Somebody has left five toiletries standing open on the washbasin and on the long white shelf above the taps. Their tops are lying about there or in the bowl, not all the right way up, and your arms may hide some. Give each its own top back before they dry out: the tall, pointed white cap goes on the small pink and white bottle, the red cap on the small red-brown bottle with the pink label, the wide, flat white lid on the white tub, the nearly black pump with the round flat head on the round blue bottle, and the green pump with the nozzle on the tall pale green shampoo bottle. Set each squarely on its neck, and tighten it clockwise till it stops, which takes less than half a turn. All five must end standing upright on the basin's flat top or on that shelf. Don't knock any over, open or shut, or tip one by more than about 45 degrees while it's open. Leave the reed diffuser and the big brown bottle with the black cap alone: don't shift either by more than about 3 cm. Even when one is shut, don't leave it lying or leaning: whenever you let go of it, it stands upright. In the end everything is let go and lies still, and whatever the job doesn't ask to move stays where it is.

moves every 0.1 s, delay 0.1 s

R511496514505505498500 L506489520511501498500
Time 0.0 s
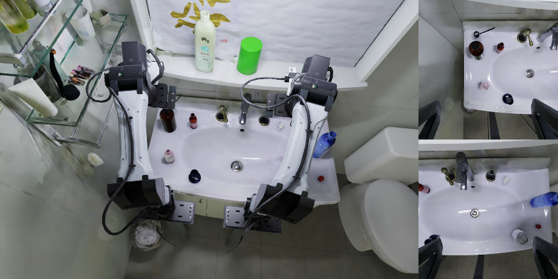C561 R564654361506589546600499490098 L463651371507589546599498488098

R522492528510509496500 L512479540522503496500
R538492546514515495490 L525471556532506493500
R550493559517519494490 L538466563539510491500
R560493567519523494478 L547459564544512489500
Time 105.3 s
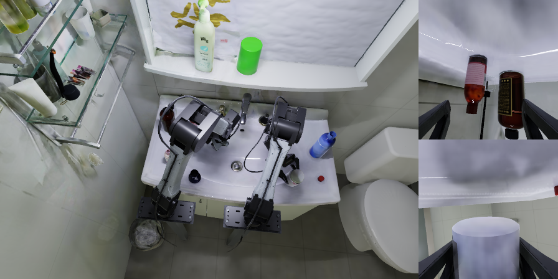C561 R598743333554542427582492557061 L495738395448566554431504428078

R516518491488488503490 L499520527505505508500
R506512495492493503490 L503514517506502500500
R501507495494496504490 L506514513506499496500
R498504494494498504490 L506516509505498494500
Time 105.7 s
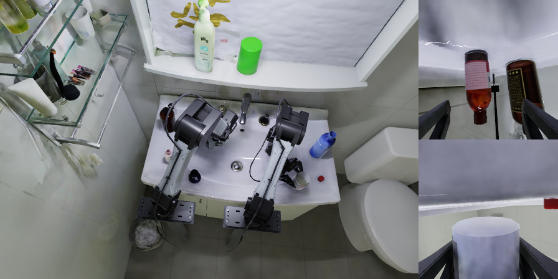C561 R604747331564535431574497567061 L492740400442557558425491434078

R496503493494499504490 L506518507505497493500
R496503492494500504490 L505519505504497492500
R495503492494500504490 L505519505504497492500
R495502493495500504490 L505516504504497492500
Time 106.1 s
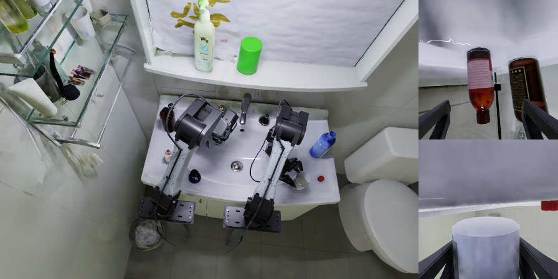C561 R605748331565534432573498568061 L492741401442556559425491434078

R496500494496500503490 L505510504504498492500
R497499496497501502490 L506505504503498493500
R498499497 L504502503502499495500
R498499498 L502502501
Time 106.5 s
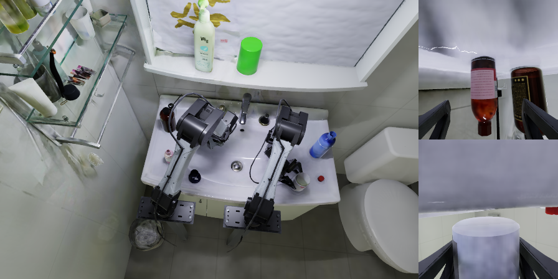C561 R604748330564533431573501569061 L493743402443557560426498433078

L500502499
L499502498
L499502498
L499502498
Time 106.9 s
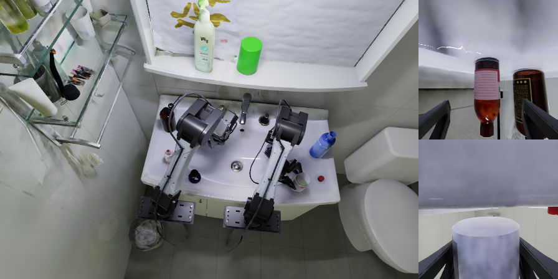C561 R604748330564533431573503569061 L494744403445557560426500432078

L499501498
L499500498
hold
hold
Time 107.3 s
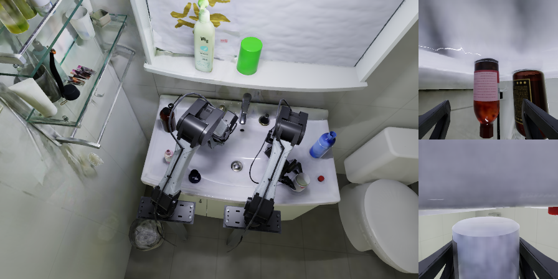C561 R604748330564533430573503568061 L494744403444558560426500432078

hold
R500502500
R500505501501499500490
R500508501
R501510501
R501510501
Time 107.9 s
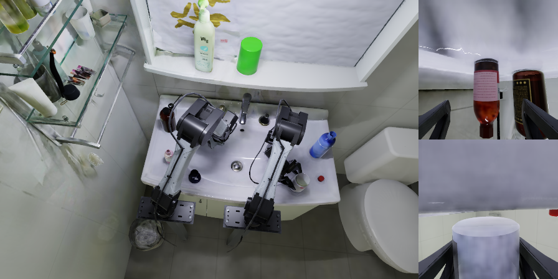C561 R604749329563533430573503568061 L494744403444558560426500432078

R501509502
R502506503502500500529
R502505504502499500529
R502504503502499500526
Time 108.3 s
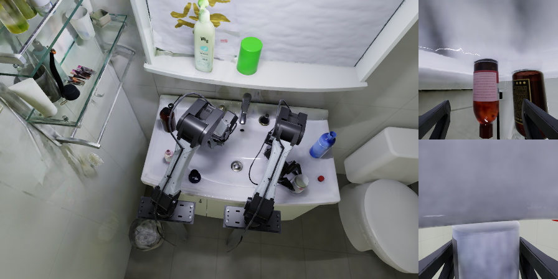C561 R603750329563533430573503568076 L493744403444558560426499432078

R501504502
R501504502
R501504502
R501503501
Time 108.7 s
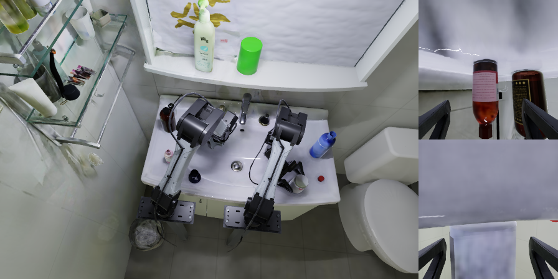C561 R604750330564533430573504568090 L493744402444558560426499432078

R499502499500501500500
R498500497
R493496499498503500500
R489492501498503501500
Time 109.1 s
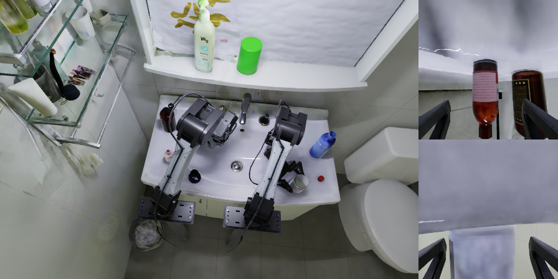C561 R604751330564534431573503568090 L493744402444558560426499432078

R481488510498504500500
R475485518499503500500
R471484529505505497500
R469484531510507495500
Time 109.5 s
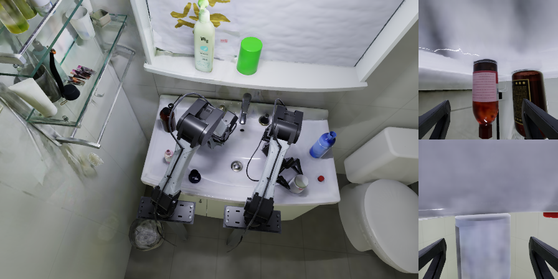C561 R599749336563535431574500567090 L493744402444558560426499432078

R477480528520515490500
R485475524529522487500
R496467518539530483496
R504460516546535480500
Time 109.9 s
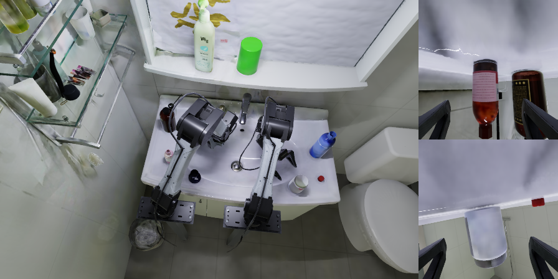C561 R593747343559543431580483557089 L493744402444558560426499432078

R510461510549542478489
R512468505550546477491
R513476502550550476487
R513479502550553476492
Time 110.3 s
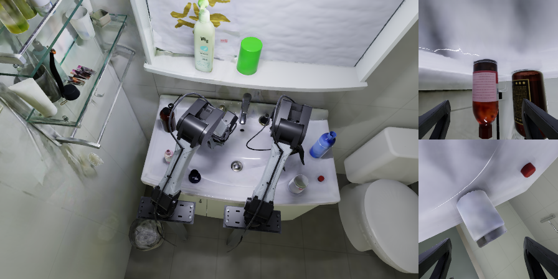C561 R597736345543564436586450508076 L493744402444558560426499432078

R517481505550553477488
R521483507550553479492
R528489508547548483487
R534494510545543487491
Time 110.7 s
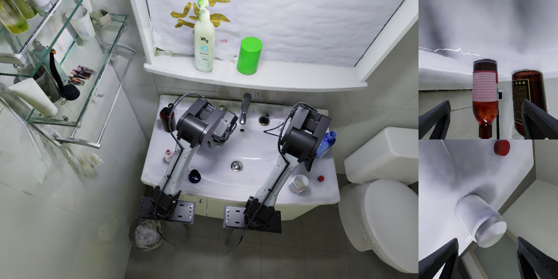C561 R603730341525584453558448438059 L493744402444558560427499432078

R541503512542535490494
R547509514540529492500
R551515515538524493500
R555517516536521493500
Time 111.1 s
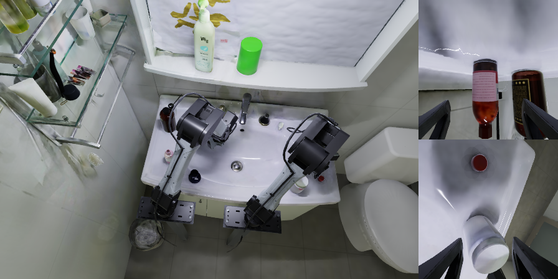C561 R615735339516595475529471409054 L493744402444558560427499432078

R549518515531517494500
R542520513525514495500
R529515515519509496500
R521507516514506495500
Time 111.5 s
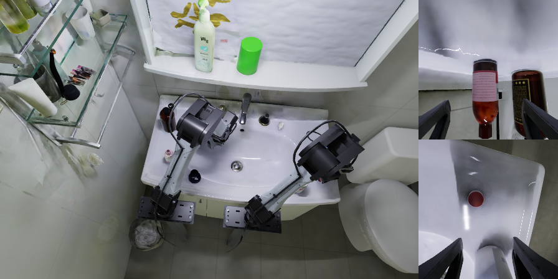C561 R626742338513599493513491401054 L493744402444558560427499432078

R516499517511503495500
R513497514508502495500
R511497511507502496500
R510497510506503496500
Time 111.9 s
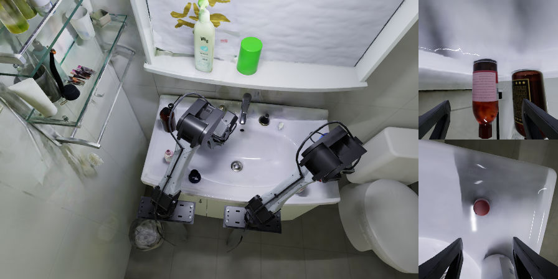C561 R627743340514599497512495401054 L493744402444558560427499432078

R510497509505503496500
R509497508505502496500
R508497507504502497500
R506497505503501498500
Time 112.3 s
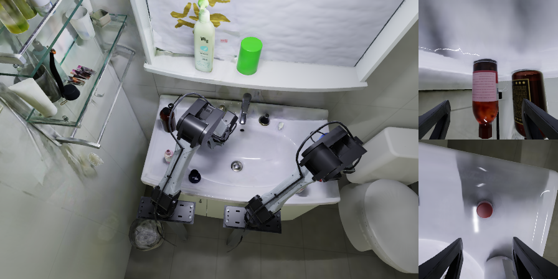C561 R628743341515599499511498401054 L493744402444558560427499432078

R504498503
R503498502
R502498501
R502498501
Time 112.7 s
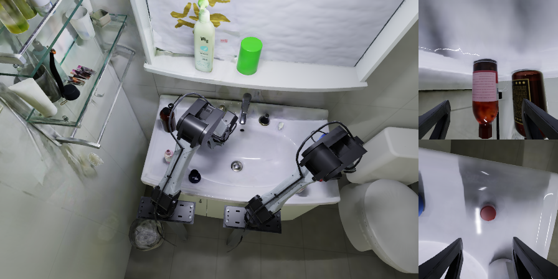C561 R629742342516599501510499400054 L493744402444558560427499432078

R502498501
R502498501
R501498500
hold
hold
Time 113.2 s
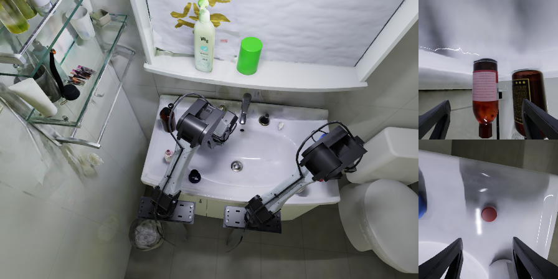C561 R629742342517599501510500400054 L493744402444558560427499432078

hold
R505504501500500498500 L495504502499497501500
R511509503501500497500 L491508503498494501500
R514522503 L487515513499489501500
R514533501 L483523522500486501500
R510537499500500500500 L480530522499485501500
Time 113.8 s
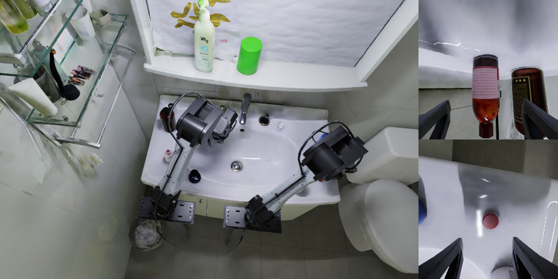C561 R632747343518598502509500400054 L492744408441557557432501427078

R507534499 L478532516498486502500
R507523501500499499500 L482526508497490502500
R506515503 L487522504498493501500
R505507503 L491517498498496501500
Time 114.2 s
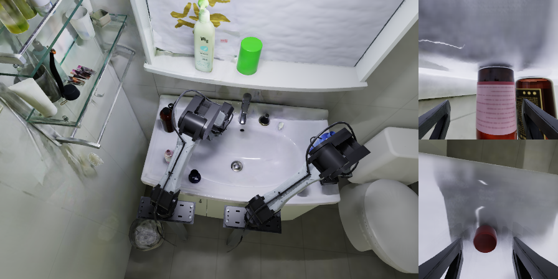C561 R633756341516599500508499400054 L487749413435557550440501420078

R504504503 L494516497498497501500
R502503502 L496515497498498501500
R501503501 L496515497498498501500
R500504500 L496515497498498501500
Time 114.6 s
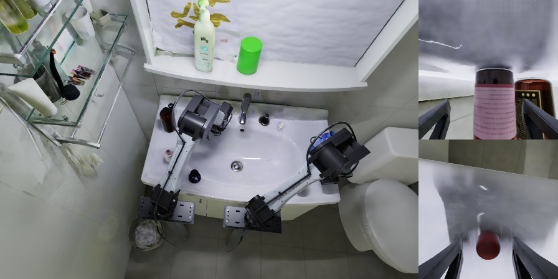C561 R634756342517598501508500400054 L486749413434557549441501419078

R500504500 L496515497498498501500
R499504500 L496513497
R499503500 L497507498
hold
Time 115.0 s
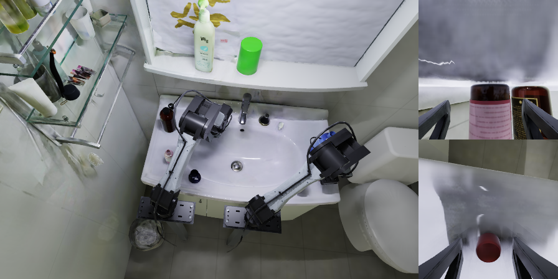C561 R634757342517598501509500400054 L485753412433557547442499418078

hold
hold
hold
hold
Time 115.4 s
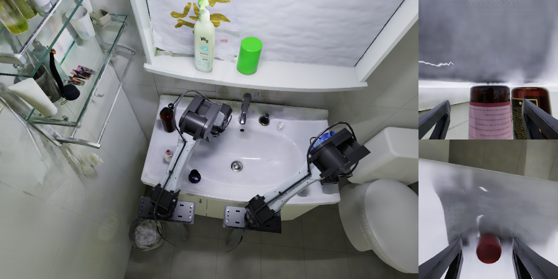C561 R634757342518598502509500400054 L486753413433557547442499418078

R499500500499500501460 L500500499500501501460
R499500500499500501460 L500500499500501501460
R499500500500500501478 L500500499499501500460
R499499500500500500489 L500501499499501500479
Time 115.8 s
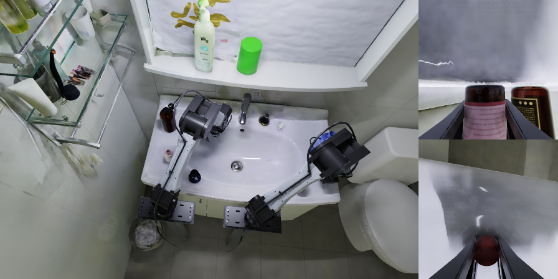C561 R634757342517598501509500400024 L485753413433557547442499418039

R500499501500500500489 L500501499499501500481
R500499500500500500489 L500501499499500500481
L500501499499500500481
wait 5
R499499500
hold
R496498499499499502490 L498500495498499500490
R492496497499498504490 L497499492497498500490
R488485498499492506490 L496492482496493496490
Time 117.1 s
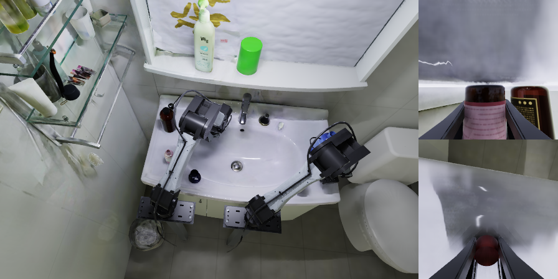C561 R634758342517599501509499400024 L485753412432557547443498418038

R485473501500487507490 L495485473495488492490
R480456504503476508490 L497475458495478486490
R477442508507468508490 L500465447497469481490
R472437509509459507490 L504457437500459480490
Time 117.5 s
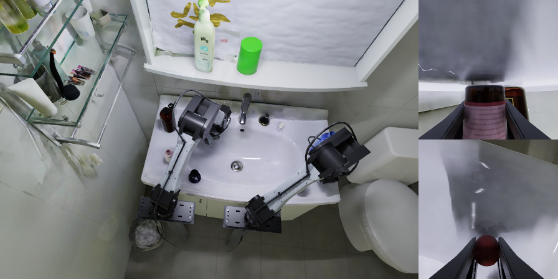C561 R628752341509600502523500403024 L483751403430563533453495412038

R464440507509453508490 L508454429501451481490
R456448505509447509490 L516455424501446484490
R449454504508442509490 L520456419500442488490
R445459507509437508490 L527457420499438492490
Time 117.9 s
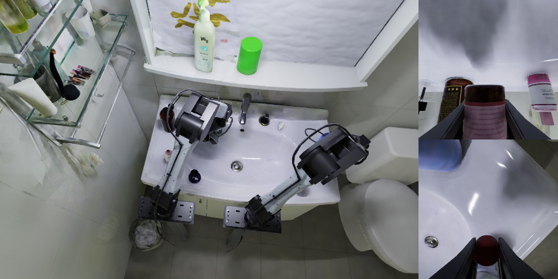C561 R622733344502599513562509422024 L486741386434575503495500400038

R442460509510433506490 L533456421499436495490
R439461513512430504490 L544457427499434497490
R438461514513428503490 L552457430499433499490
R438462514516429503490 L562459438499432500490
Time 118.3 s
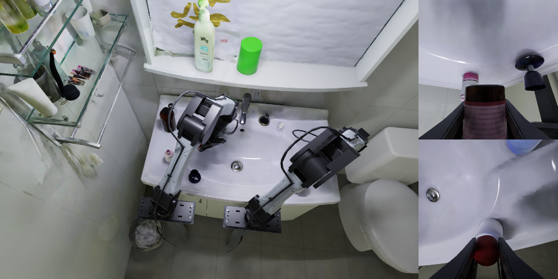C561 R608721346488598517596516476024 L496733367448579468551499414038

R438462512518429503490 L569461444499431501490
R440462512520432502490 L577465453499432501490
R442459512522434501490 L582469461498432501490
R448461512522443500490 L588474472498433500490
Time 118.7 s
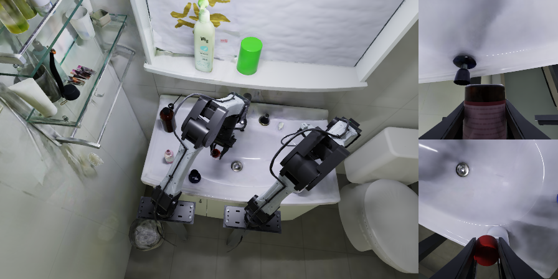C561 R591711350473595519585514551024 L518727354480580444594501467038

R453464511520451500490 L592478482498434499490
R464472507515465501490 L597484496498436498490
R473479504511476502490 L600489505498437497490
R483485501507487503490 L598493512496441496490
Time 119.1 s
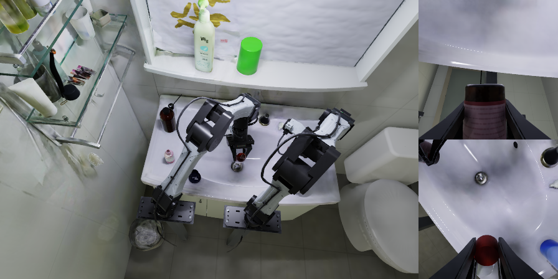C561 R582704352467592520559503581024 L539725351509581442598502518038

R487489500504493504490 L595499514493445496490
R489490500503496504490 L581502513491455496490
R489490500503498504490 L569503510491463496490
R489491500502499504490 L548499506492475496490
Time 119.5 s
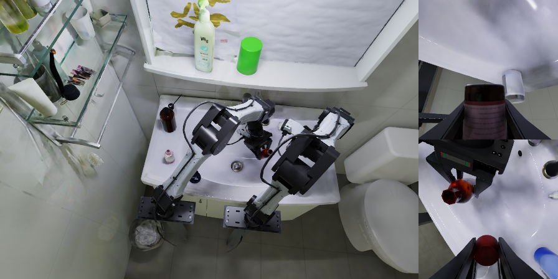C561 R581703353466592520552501585024 L563727356535581453578502562038

R490491500502499504490 L535494503494483495490
R491492500502499503490 L524491501496491495490
R494493500 L518490500497495495490
R497496500 L515491498497497495490
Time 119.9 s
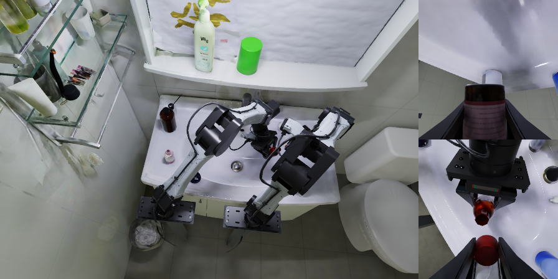C561 R579701352463590522551501586024 L570729358543580457566504575038

L513492496498499495490
L512492496498499495490
L512493495498500495490
L510493496498500496490
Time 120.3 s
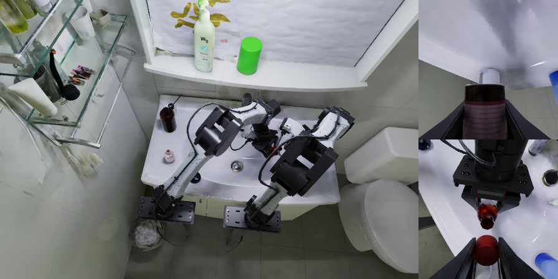C561 R578701352462590522551501586024 L571729358544579457565504575038

L507494497498500497490
L504496500
L501498501
L500500501
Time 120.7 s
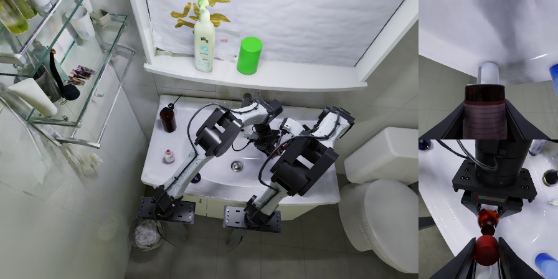C561 R578701352462590522551501586024 L573727357547577456566503575038

hold
hold
L499501500
L498502500
